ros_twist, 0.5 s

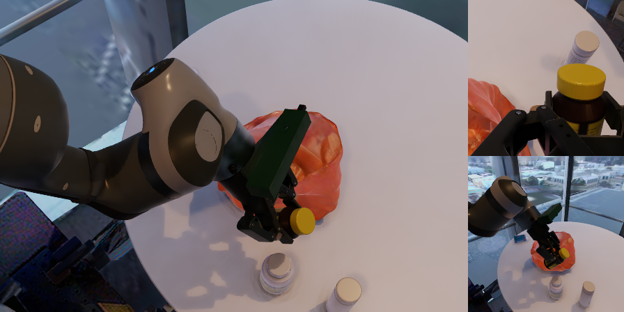R 458 -213 179, 18 -62 -76, -93 -37 8, 53. Camera 160 -379 995, 34 34 -87, 71 -71 0

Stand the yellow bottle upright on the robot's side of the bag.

twist: {linear: {x: -0.111, y: 0.087, z: -0.047}, angular: {x: -0.50, y: -0.24, z: -0.10}}
gripper: {position: 0.013}
